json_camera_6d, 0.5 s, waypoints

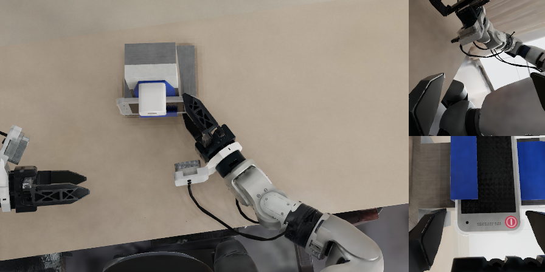R -28 -47 890, -59 -77 23, 0 -29 -96, 80. L -184 74 792, 96 -3 27, 27 14 -95, 80. Camera 935, 0 -24 -97
{"right": {"position": [-0.028, -0.047, 0.890], "rotation": [-0.806, 0.567, -0.170, 0.000, -0.288, -0.958], "gripper": 0.080}, "left": {"position": [-0.184, 0.074, 0.792], "rotation": [0.008, -0.989, -0.146, 0.270, 0.142, -0.952], "gripper": 0.080}}

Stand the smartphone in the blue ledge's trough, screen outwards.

{"right": {"position": [-0.009, -0.020, 0.882], "rotation": [-0.807, 0.565, -0.171, 0.001, -0.288, -0.958], "gripper": 0.080}, "left": {"position": [-0.184, 0.074, 0.792], "rotation": [0.008, -0.989, -0.145, 0.269, 0.142, -0.953], "gripper": 0.080}}
